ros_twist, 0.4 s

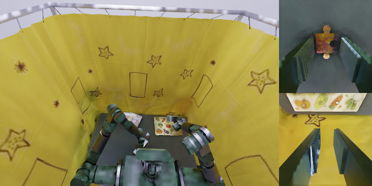R 485 -260 229, 64 0 -77, 0 100 -1, 18. L 224 41 19, 0 -1 -100, 77 -64 1, 36. Camera -117 74 1147, 70 0 -71, 2 -100 3

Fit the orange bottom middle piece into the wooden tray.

right_twist: {linear: {x: 0.000, y: 0.000, z: 0.000}, angular: {x: 0.00, y: 0.00, z: 0.00}}
right_gripper: {position: 0.017}
left_twist: {linear: {x: -0.003, y: 0.002, z: -0.015}, angular: {x: 0.00, y: 0.00, z: 0.00}}
left_gripper: {position: 0.035}
